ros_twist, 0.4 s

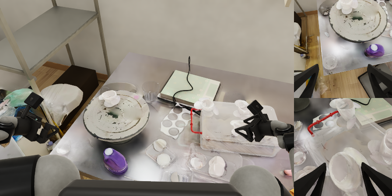R 519 -347 152, 55 56 -62, 71 -70 0, 63. L 413 385 270, 62 -35 -71, -50 -87 -1, 88. Camera -92 -7 906, 71 5 -70, 4 -100 -3

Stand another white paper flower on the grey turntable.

right_twist: {linear: {x: 0.001, y: -0.003, z: -0.002}, angular: {x: -0.01, y: 0.00, z: -0.02}}
right_gripper: {position: 0.048}
left_twist: {linear: {x: 0.000, y: 0.000, z: 0.000}, angular: {x: 0.00, y: 0.00, z: 0.00}}
left_gripper: {position: 0.090}
